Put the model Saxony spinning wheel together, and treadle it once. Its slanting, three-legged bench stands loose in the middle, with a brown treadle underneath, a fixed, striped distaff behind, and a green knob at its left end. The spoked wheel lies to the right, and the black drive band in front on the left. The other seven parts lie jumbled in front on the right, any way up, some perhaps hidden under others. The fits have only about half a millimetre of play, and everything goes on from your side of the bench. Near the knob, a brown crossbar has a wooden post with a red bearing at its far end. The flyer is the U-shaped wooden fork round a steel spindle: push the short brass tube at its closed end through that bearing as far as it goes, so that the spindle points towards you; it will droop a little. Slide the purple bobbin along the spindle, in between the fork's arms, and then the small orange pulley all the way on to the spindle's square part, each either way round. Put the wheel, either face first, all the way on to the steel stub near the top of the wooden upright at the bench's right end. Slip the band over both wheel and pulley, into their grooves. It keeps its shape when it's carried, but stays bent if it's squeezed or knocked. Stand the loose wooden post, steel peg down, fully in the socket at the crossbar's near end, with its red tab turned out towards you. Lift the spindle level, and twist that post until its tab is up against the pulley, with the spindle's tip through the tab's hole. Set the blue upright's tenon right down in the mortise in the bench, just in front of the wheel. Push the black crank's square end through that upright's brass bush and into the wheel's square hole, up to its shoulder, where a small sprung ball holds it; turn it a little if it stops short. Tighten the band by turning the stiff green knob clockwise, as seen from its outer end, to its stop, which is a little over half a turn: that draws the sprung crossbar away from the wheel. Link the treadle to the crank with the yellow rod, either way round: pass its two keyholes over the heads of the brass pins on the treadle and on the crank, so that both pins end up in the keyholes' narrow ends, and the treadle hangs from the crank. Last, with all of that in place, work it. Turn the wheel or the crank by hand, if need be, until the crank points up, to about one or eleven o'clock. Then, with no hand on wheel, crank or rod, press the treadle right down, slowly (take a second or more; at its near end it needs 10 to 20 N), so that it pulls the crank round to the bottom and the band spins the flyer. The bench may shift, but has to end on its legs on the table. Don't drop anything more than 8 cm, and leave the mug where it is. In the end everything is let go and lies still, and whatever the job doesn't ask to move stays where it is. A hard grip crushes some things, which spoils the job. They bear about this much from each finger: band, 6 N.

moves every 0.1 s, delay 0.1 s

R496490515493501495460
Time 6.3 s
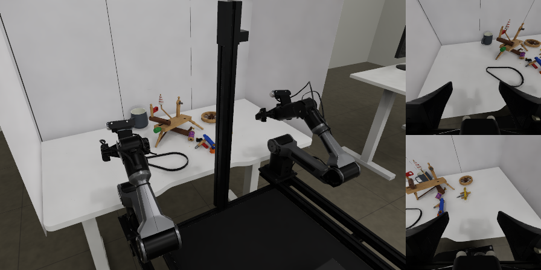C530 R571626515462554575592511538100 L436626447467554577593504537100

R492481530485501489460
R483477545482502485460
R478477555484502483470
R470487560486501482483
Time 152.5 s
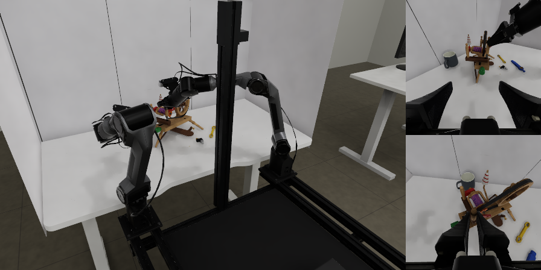C530 R462623531455565561580500559012 L437631498528540587595501469100

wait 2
R500501501
R500503503
R499504503
R499506502
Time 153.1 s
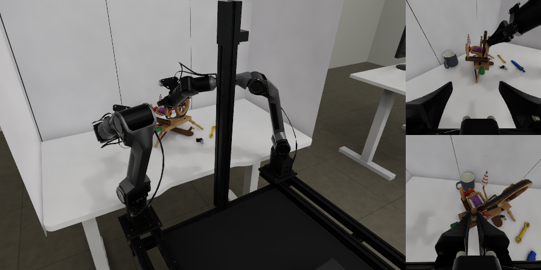C530 R462623531455565561581500559012 L437631498528540587595501469100

R499505501
R499505500
R499506499
R500506499
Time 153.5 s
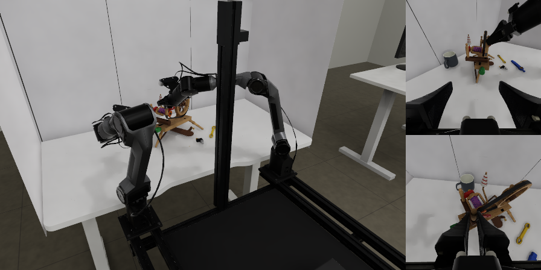C530 R462623532454564562581501559012 L437631498528540587595501469100

R500506499
R500506499
R500504500
R500502500
hold
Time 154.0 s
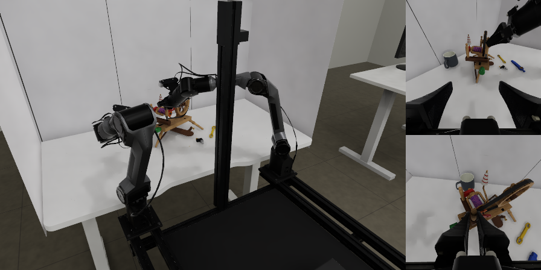C530 R462624532455565561581501559012 L437631498528540587595501469100

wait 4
R500501500
R499501499
R499502499
R499502499
R499502500
R499502500
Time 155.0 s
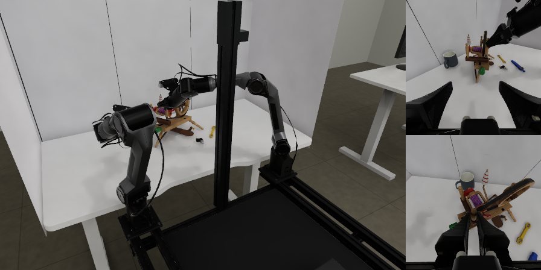C530 R462625532455565561581500559012 L437631498528540587595501469100

R500502499
R500502500
hold
R500501500
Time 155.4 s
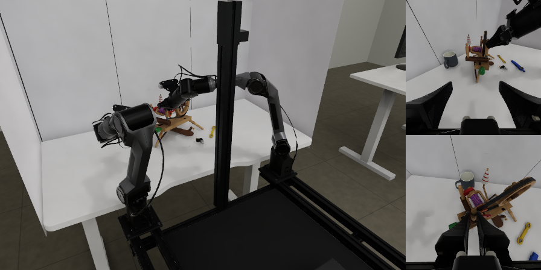C530 R462625532455565561581500559012 L437631498528540587595501469100

R500501500
R500502500
R500502500
R500503500
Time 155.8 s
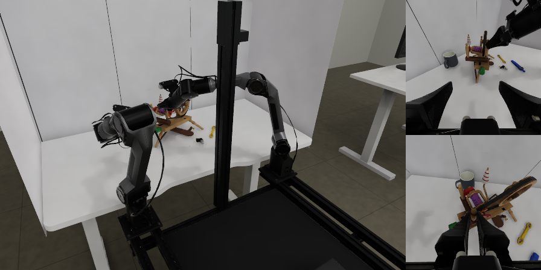C530 R462626532455565561580500559012 L437631498528540587595501469100

R500504500
R500505500
R500506500
R500507500
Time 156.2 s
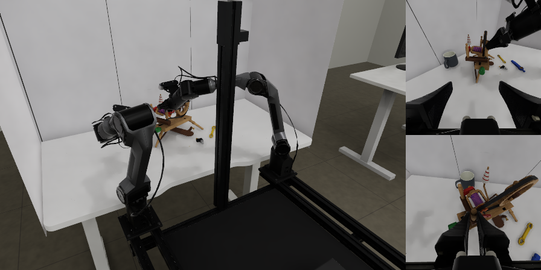C530 R462627532454565561580500559012 L437631498528540587595501469100

R500508500
R500507500
R500506500
R500505500
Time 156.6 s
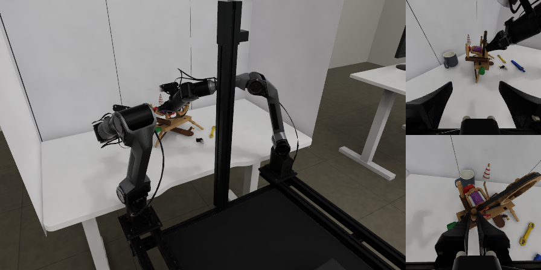C530 R462629532454565561580500559012 L437631498528540587595501469100

R500504500
R500502500
hold
hold
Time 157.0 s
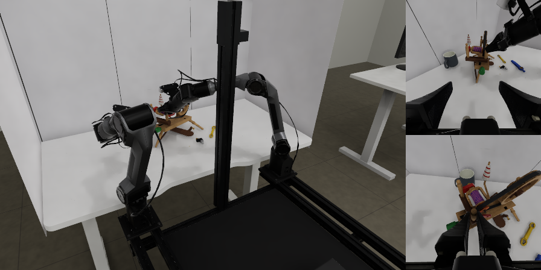C530 R462630532455565561581500559012 L437631498528540587595501469100

R500501500500500500514
R500501500500500500512
R500501500500500500509
hold
hold
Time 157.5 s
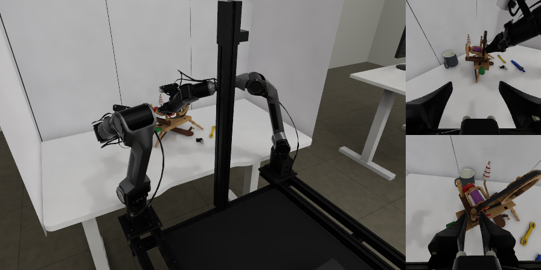C530 R462630532455565561581500559023 L437631498528540587595501469100

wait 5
R503492495
R506485491
R505489483499496499500
R502492477497491499500
R497505469493483499476 L484488514504493500460
R493517464491478499476 L468476527508485500460
R486527457489471502489 L453466537511477499470
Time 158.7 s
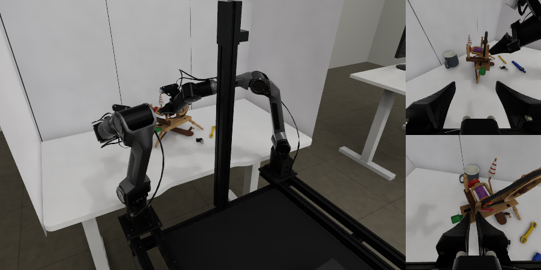C530 R462631526450568554574501567005 L435630499525539589596501472076

R482530453488467505500 L445462541512473498489
R482524457490468512500 L442464538511470495500
R483515461491470518500 L441466535509469492500
R488501476496477525500 L443473531506468487500
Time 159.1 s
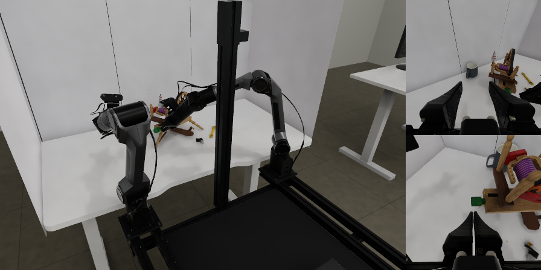C530 R458644512434571525547513587000 L419618511499526596600500501056

R491490486499483528500 L446479528504468482500
R494484496501492523500 L464489518502478486500
R502476515508501526500 L474500516498480482500
R510471532513507529500 L480506517496480477500
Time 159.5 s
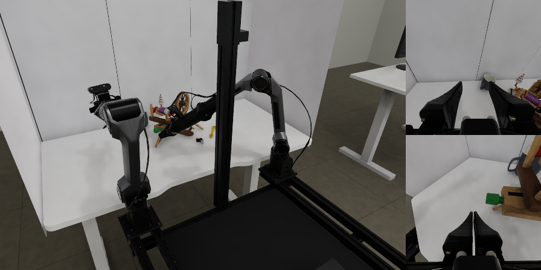C530 R456646507416554508525525594000 L403612519472524593593484532056

R523468550520515530500 L493515520492480469500
R532466561524521527500 L506523521490482464500
R535468561526524521500 L530529521487489460500
R535471559525525516500 L547531522486495457500
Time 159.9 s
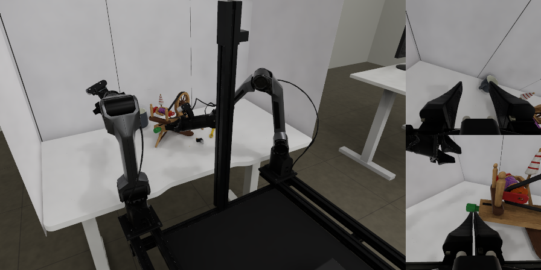C530 R463641521408526528532514594000 L402617524464542583575460553056

R524478539517517510500 L567527521485503458500
R513486521509509505500 L578522519486508459500
R505494508504504502500 L583513515488513464500
R502497504 L585506513489515466500
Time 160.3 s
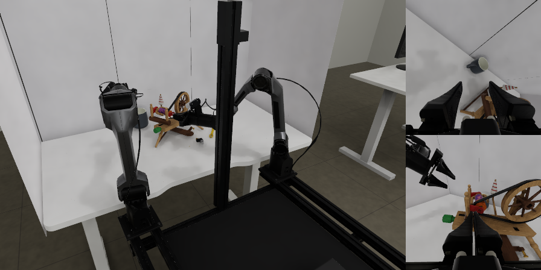C530 R469635532411510545546503589000 L421625531489565575551439561056

R502497503 L578501511492515472500
R502498503 L571499511493515476500
R501499502 L553503513496511484500
L540508516498508489500
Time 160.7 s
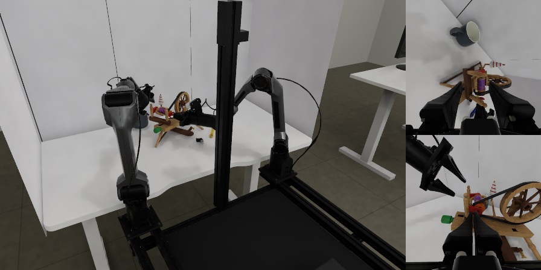C530 R470634533412509546546502589000 L443626534518570569539430560056

L523507512499505495500
L513503508500503498500
L506498505
L504497504
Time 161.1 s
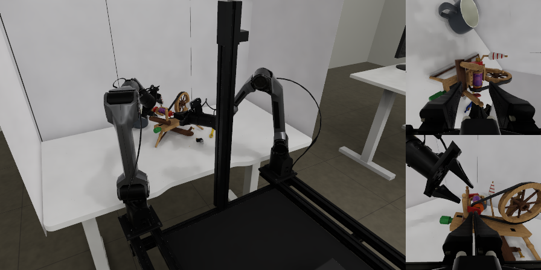C530 R470634533412509547548502588000 L452629537528570566535429561056

L504497504
L504497504
L503498503
L502499502
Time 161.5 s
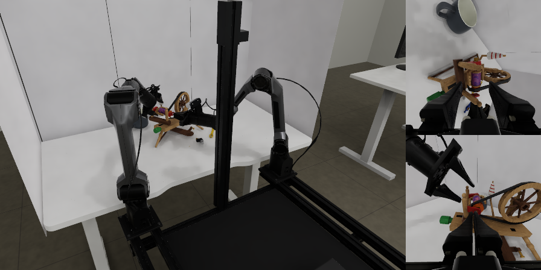C530 R470634533412509547548502588000 L452628537529569566536428560056

hold
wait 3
L501503503
L503506506
L504509509
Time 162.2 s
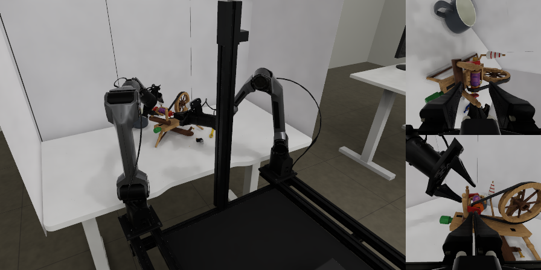C530 R470634533412509547548502588000 L453628538529569566536428559056

L504510510
L503506507
L502505506500500501500
L502504506
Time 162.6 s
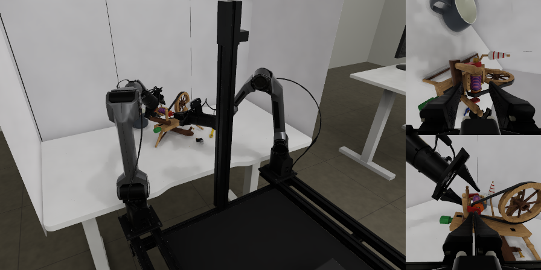C530 R470634533412509547548502588000 L454632541529570566537428560056

L502505507
L500504504
L499502502
L499500501500500501494
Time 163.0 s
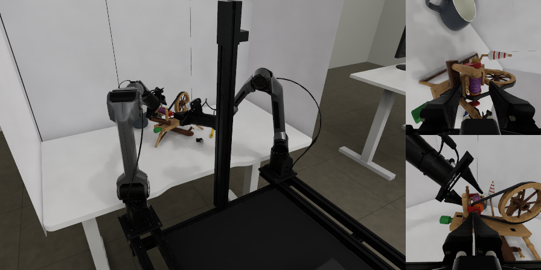C530 R470634533412509547548502588000 L455633543530570565537428559056

L499500500500500501494
L499501500500500501492
L498501500500500500495
hold
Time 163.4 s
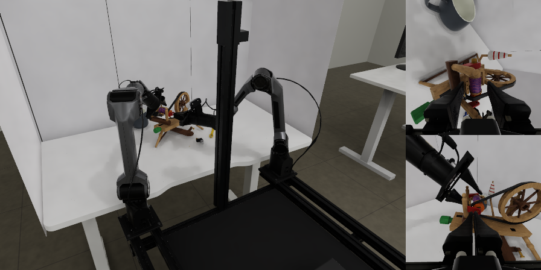C530 R470634533412509547548502588000 L455633543530570565537429559048

hold
hold
hold
L498499499500499500494
L497498497500499500494
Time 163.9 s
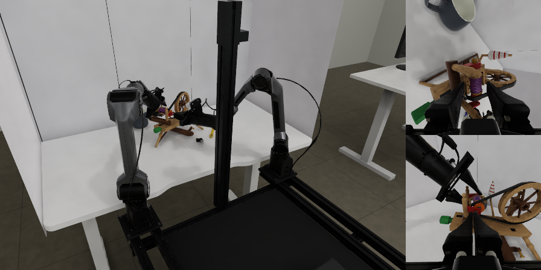C530 R470634533412509547548502588000 L455633543530570565538429559045

L496497496500499500488
L496494495500499500488
L497493496501500500488
L498492497501500500488
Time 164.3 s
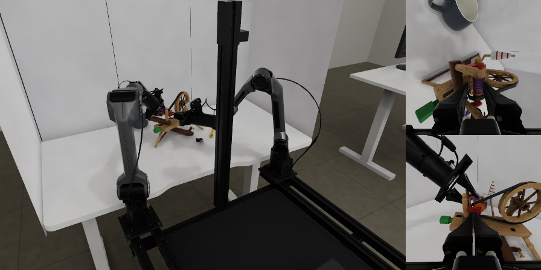C530 R470634533412509547548502588000 L455634542530571564537429560032

L499494497501500500488
L500496497500500500488
L500496497500500500489
L500497497500500500491
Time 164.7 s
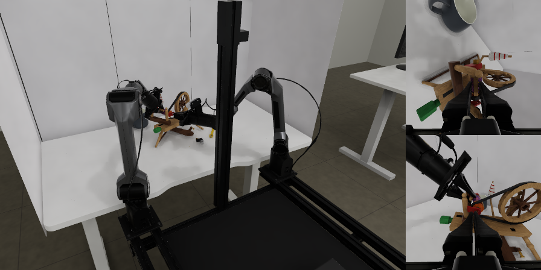C530 R470634533412509547548502588000 L454632542529570565537429559013

L500498498500500500493
L500498498500500500495
L500498498500500500495
L500498498500500500504
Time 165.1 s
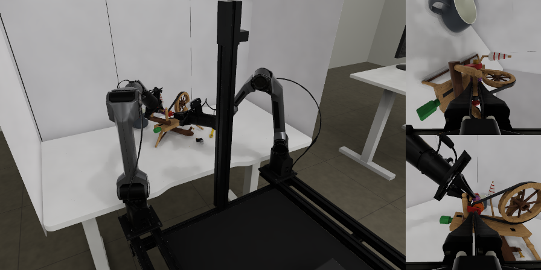C530 R470634533412509547548502588000 L454632542529570565537429559011

L500498498
L501498498
L501499499
L500499499
hold
L500499500498500497500
L500499501496500493500
L501499501497501494500
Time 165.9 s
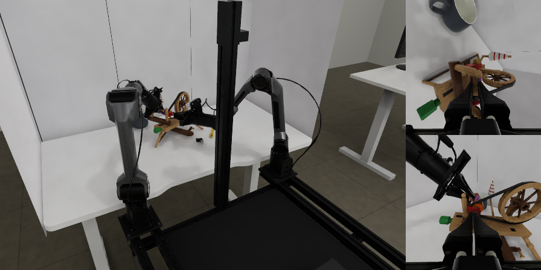C530 R470634533412509547548502588000 L454632541530570565537429560011

L500499503498500495500
L500501503
L500501503
L500501503
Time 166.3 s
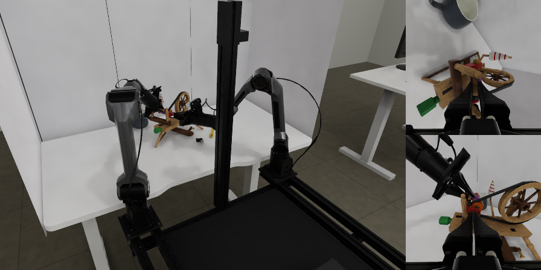C530 R470634533412509547548502588000 L454631541533570563534429561011

L500502503
L500501503
hold
hold
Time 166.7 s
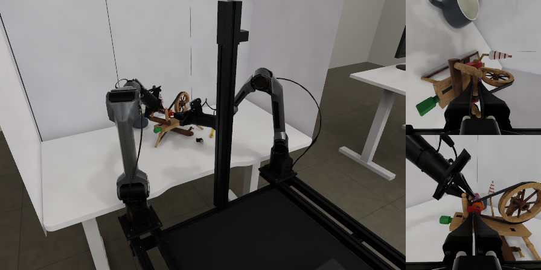C530 R470634533412509547548502588000 L454632541534570563533429562011

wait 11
R496500502499500499500
R492500504
R491500504
R491501504
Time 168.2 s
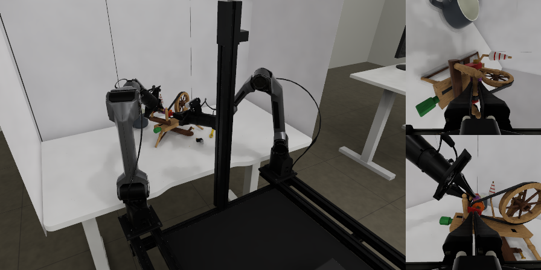C530 R469634534412509547548502588000 L454632542534570563533429562011

R492501504500499499500
R494501504
R494500504
R493500503
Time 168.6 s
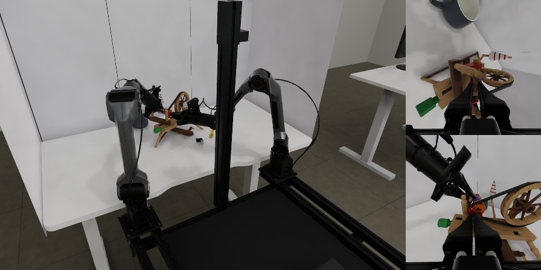C530 R467635535412509547548502588000 L454632542534570563533429562011

R493500503
R493500502
R493500502
R493499503
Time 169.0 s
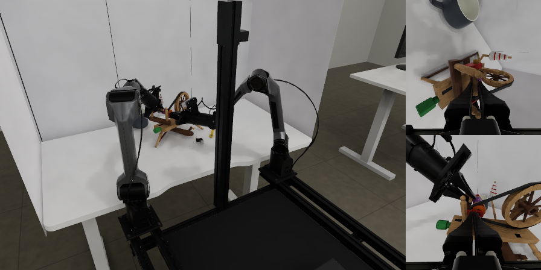C530 R466635536412509547548502588000 L454632542534570563533429562011

R495499502
R496500502
R497500501
R498500500
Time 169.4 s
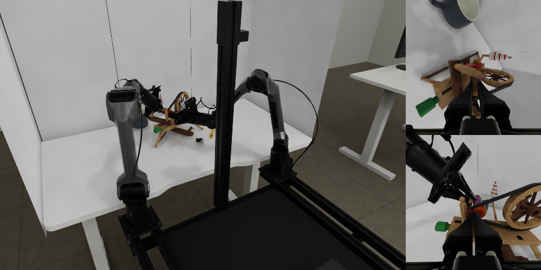C530 R464634536412509547548502588000 L454632542534570563533429562011

hold
R498500500
hold
hold
hold
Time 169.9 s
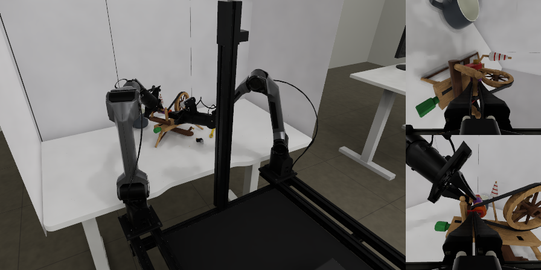C530 R464635536412510547547502588000 L454632542533570563533429562011

hold
R504499497
R508499494
R511499492
R511498493
R510496494
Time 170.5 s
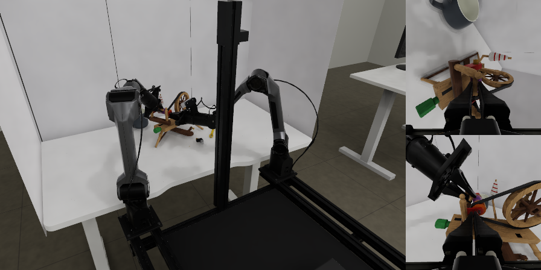C530 R465636536412511546547501588000 L454632542533570563533429562011

R510495494
R512495494
R512495493
R512495494
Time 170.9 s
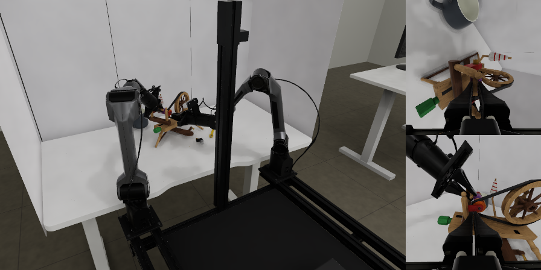C530 R467636534412512546546501589000 L454632542533570563533429562011

R509495496
R507495498
R505495498
R505495498
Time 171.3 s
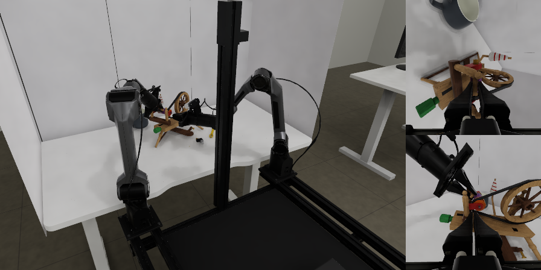C530 R469636533412511546546501589000 L454632542533570563533429562011

R505495498
R504496499
R502498500
hold
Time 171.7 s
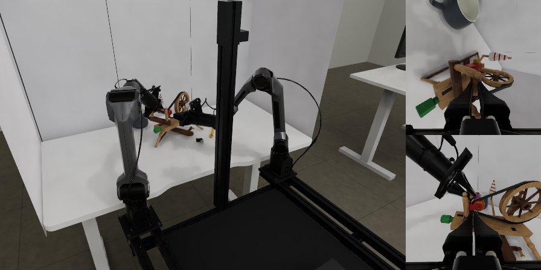C530 R470635533412510547547502588000 L454632542533570563533429562011

hold
hold
L500500499500500500520
L500500499500500500520
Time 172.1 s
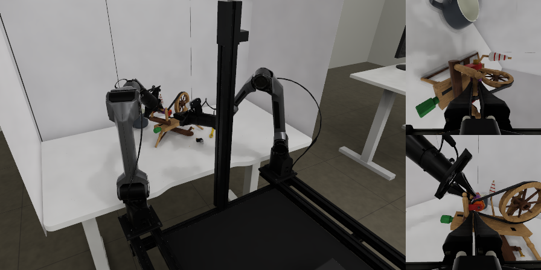C530 R470634533412510547547502588000 L454632542533570563533429562014

L500500499500500500512
hold
hold
hold
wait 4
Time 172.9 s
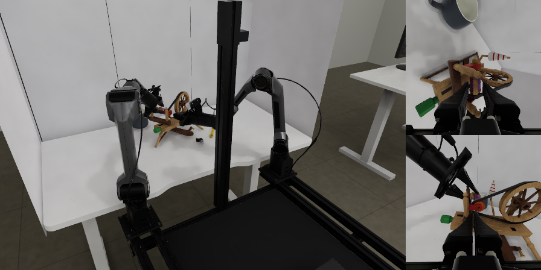C530 R470634533412510547547502588000 L454631542533570563533428561029

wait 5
R509508501505497488535
R517516502510494475535
R526524501515490465524
R531529499517488461505
R534531497517486461500
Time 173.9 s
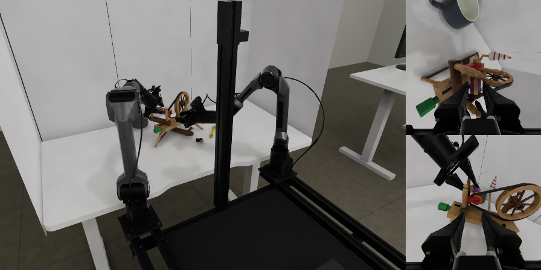C530 R475638533413526543539482590033 L454632542533570563533428562029

R535530496517485461500
R535529497517483462500
R535527497517481463500
R534525498517479464500
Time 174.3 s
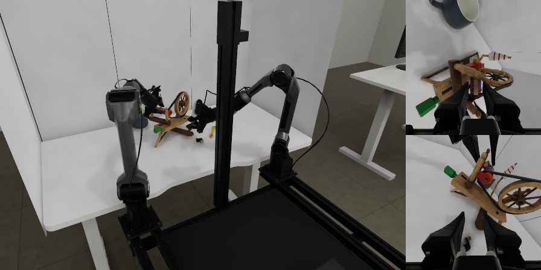C530 R487646532422552535509455589033 L454632542533570563533428562029

R533522500517478464500
R534518502516477465500
R535516503515477466500
R536516502513476466500
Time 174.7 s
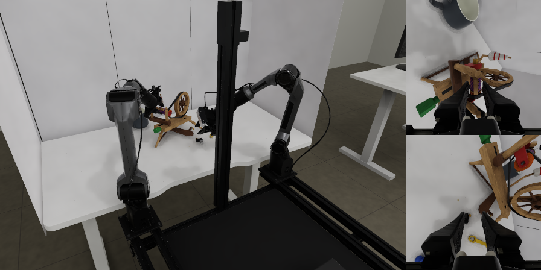C530 R498653531439574528467444576033 L454632542533570563533428562029

R537516501510477467500
R538516502509475466500
R538516501507474465500
R538515501505473465500
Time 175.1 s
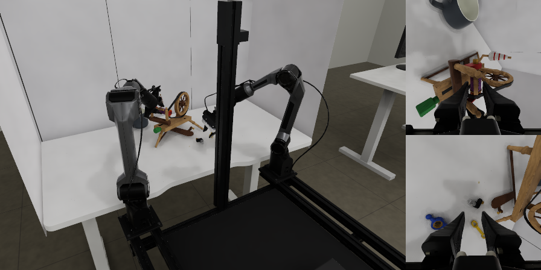C530 R509658530461589523430455555033 L454632542533570563533428562029

R540516501503473464500
R542514502501473464500
R544510503500473464500
R532506503500482474500
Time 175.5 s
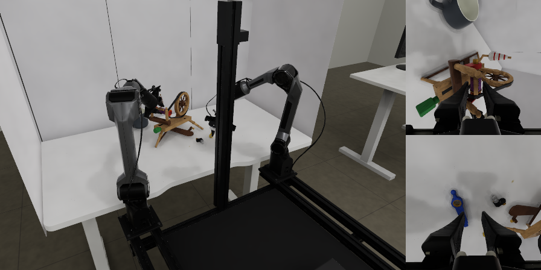C530 R520661529487597518405483527033 L454632542533570563533428562029

R519503503500491485500
R509502502500498493500
R504502502500500496500
R504502502499501496500
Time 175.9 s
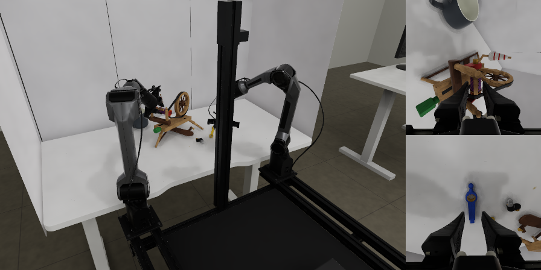C530 R526662530499598518401496516033 L454632542533570563533428562029

R504502502499501496500
R504501502500500497500
R502501501
hold
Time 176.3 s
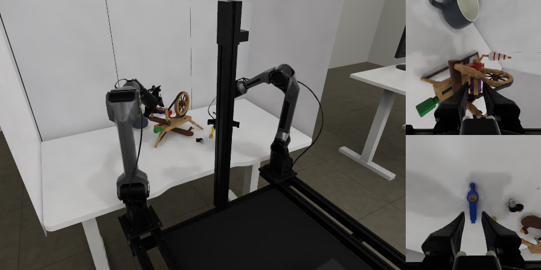C530 R526662530501598517401499516033 L454632542533570563533428562029

hold
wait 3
R500507502
R500512503500501500500
R499516504
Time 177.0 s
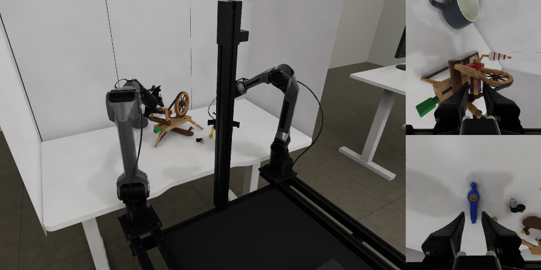C530 R527663530503598517401500515033 L454632542533570563533428562029

R500514503
R501513502
R501512502
R502512502
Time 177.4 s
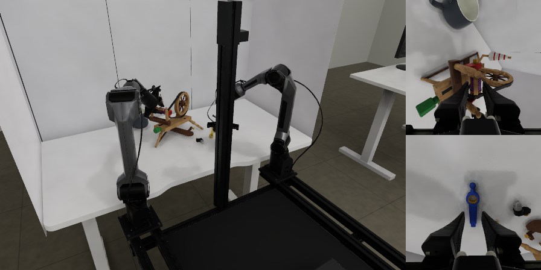C530 R526666531503598518401500515033 L454632542533570563533428562029

R502512501
R502512501
R501511501
R502508501
